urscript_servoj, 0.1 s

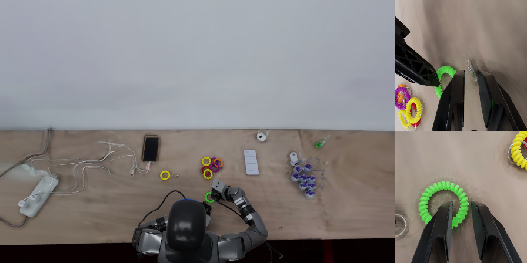R joints -34 -44 31 1 19 34 47, 275 -94 19, 20 61 -76, 92 -38 -7, 19. L joints -25 27 -58 -20 48 22 -41, 200 -71 20, 31 -67 -68, -68 34 -65, 13. Camera -92 -14 1211, 52 2 -85, 6 -100 2
servoj([-0.5849, -0.7619, 0.5478, 0.0124, 0.3322, 0.5903, 0.8124]) # right
rq_move(197) # right
servoj([-0.4340, 0.4658, -1.0046, -0.3509, 0.8381, 0.3886, -0.7137]) # left
rq_move(214) # left

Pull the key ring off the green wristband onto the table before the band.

servoj([-0.5895, -0.7647, 0.5465, 0.0240, 0.3326, 0.5949, 0.8181]) # right
rq_move(195) # right
servoj([-0.4368, 0.4608, -1.0065, -0.3479, 0.8527, 0.3869, -0.7107]) # left
rq_move(213) # left
